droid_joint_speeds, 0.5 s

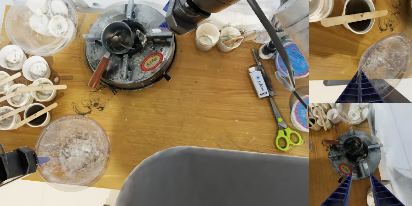R joints -68 -23 34 -72 -68 85 -122, 447 41 177, 3 51 -86, 98 -17 -7, 41. L joints 45 58 4 -129 73 46 62, 141 277 49, 29 -41 -87, 38 -78 49, 2. Camera 137 31 868, 19 2 -98, 9 -100 0

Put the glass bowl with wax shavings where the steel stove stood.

[0.00, 0.00, 0.00, 0.00, 0.00, 0.00, 0.00, 0.60, 0.08, 0.04, 0.11, -0.10, 0.04, 0.02, -0.05, 1.00]
